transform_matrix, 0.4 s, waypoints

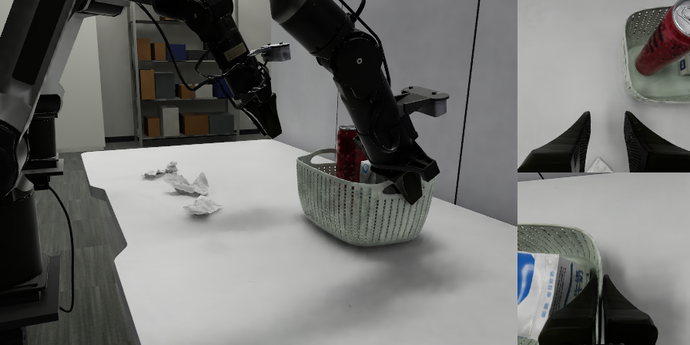R 496 -297 81, 55 11 -83, 3 -99 -11, 3. L 389 -54 140, 46 -6 -88, -7 -100 4, 33. Camera 81 -800 255, 35 91 -23, 93 -36 0
right matrix: 0.832 0.031 0.554 0.496 -0.033 -0.994 0.106 -0.297 0.554 -0.106 -0.826 0.081; gripper: 0.003
left matrix: 0.883 -0.071 0.465 0.389 -0.047 -0.997 -0.064 -0.054 0.468 0.035 -0.883 0.140; gripper: 0.033

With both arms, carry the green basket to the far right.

right matrix: 0.820 0.024 0.572 0.535 -0.041 -0.994 0.101 -0.334 0.571 -0.106 -0.814 0.081; gripper: 0.000
left matrix: 0.892 -0.335 0.303 0.330 -0.323 -0.942 -0.090 -0.052 0.316 -0.018 -0.949 0.116; gripper: 0.060
